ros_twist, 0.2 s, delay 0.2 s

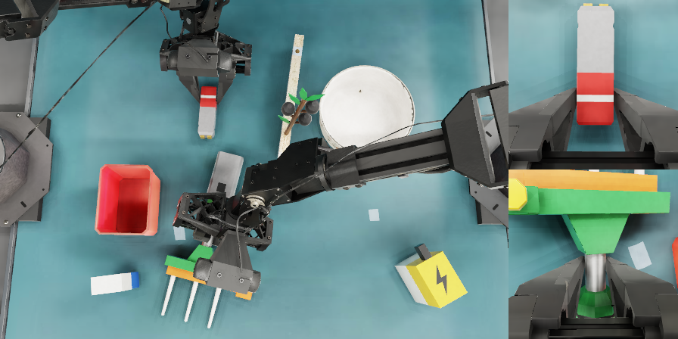R -123 85 26, -31 39 -87, 24 91 33, 17. L 138 92 25, -54 5 -84, 4 100 3, 28. Camera -158 7 791, 20 0 -98, 1 -100 0

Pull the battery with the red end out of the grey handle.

right_twist: {linear: {x: 0.002, y: 0.000, z: -0.001}, angular: {x: 0.00, y: 0.00, z: 0.00}}
right_gripper: {position: 0.002}
left_twist: {linear: {x: 0.000, y: 0.000, z: 0.000}, angular: {x: 0.00, y: 0.00, z: 0.00}}
left_gripper: {position: 0.015}
